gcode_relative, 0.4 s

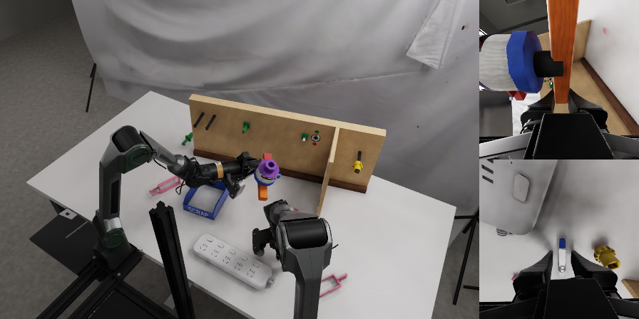R 264 -142 19, 10 -18 -98, 87 49 0, 33. L 423 53 173, 77 -62 -14, 7 30 -95, 22. Camera -314 -331 1018, 60 38 -70, 53 -85 0

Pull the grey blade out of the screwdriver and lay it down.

T1 G91 G1 X-3.4 Y5.2 Z26.9 A0.2 B0.0 C-0.7 S33.5
T2 G91 G1 X-0.3 Y2.2 Z2.0 A-0.2 B0.0 C0.5 S0.0
